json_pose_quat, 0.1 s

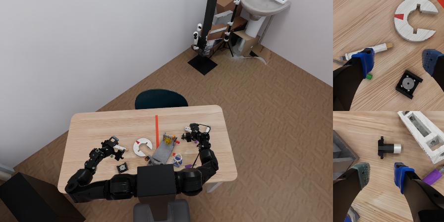R 360 -214 69, 36 36 -86, 19 -93 -31, 33. L 283 229 174, 49 -41 -77, -63 -78 1, 66. Camera -162 -38 1334, 50 -3 -86, -8 -100 -1
{"right": {"position": [0.360, -0.214, 0.069], "rotation": [0.175, -0.963, -0.061, -0.196], "gripper": 0.033}, "left": {"position": [0.283, 0.229, 0.174], "rotation": [0.117, 0.887, -0.314, 0.318], "gripper": 0.066}}

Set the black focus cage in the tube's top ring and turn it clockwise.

{"right": {"position": [0.363, -0.206, 0.059], "rotation": [0.182, -0.963, -0.055, -0.193]}, "left": {"gripper": 0.067}}
